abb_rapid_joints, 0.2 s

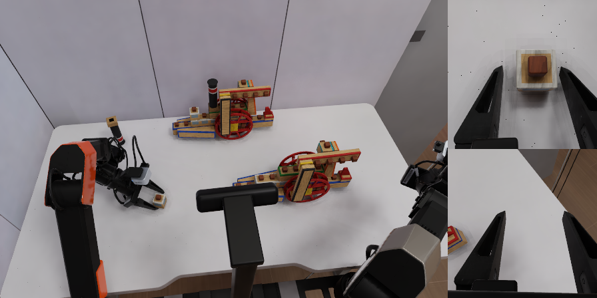R joints -53 60 -49 21 18 -7, 196 -492 199, 70 -47 -54, -56 -83 -2, 52. L joints -3 123 -80 60 -49 112, 297 190 19, -21 -74 -63, -96 28 -1, 52. Camera -175 45 830, 62 -7 -78, -11 -99 0
T_ROB_R: MoveAbsJ [-52.9,60.1,-48.7,20.7,17.7,-7.4], vmax, fine, tool0;
T_ROB_R: g_MoveTo 51.9;
T_ROB_L: MoveAbsJ [-2.8,123.4,-80.3,59.9,-49.3,112.2], vmax, fine, tool0;
T_ROB_L: g_MoveTo 51.8;

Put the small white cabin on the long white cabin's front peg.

T_ROB_L: MoveAbsJ [-3.9,122.8,-78.7,57.6,-49.5,110.9], vmax, fine, tool0;
